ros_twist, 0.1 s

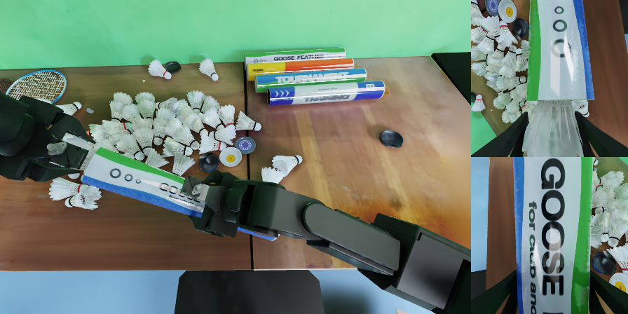R 365 114 149, 27 76 -59, 96 -23 14, 63. L 400 297 273, 26 -14 -95, -90 33 -30, 51. Base. Camera 221 24 562, 52 4 -85, 2 -100 -3

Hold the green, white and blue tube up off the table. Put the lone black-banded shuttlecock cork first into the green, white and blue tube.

right_twist: {linear: {x: 0.000, y: 0.000, z: 0.000}, angular: {x: 0.00, y: 0.00, z: 0.00}}
right_gripper: {position: 0.048}
left_twist: {linear: {x: -0.005, y: -0.022, z: -0.021}, angular: {x: 0.00, y: 0.00, z: 0.00}}
left_gripper: {position: 0.073}
cmd_vel: {linear: {x: 0.000, y: 0.000}, angular: {z: 0.00}}
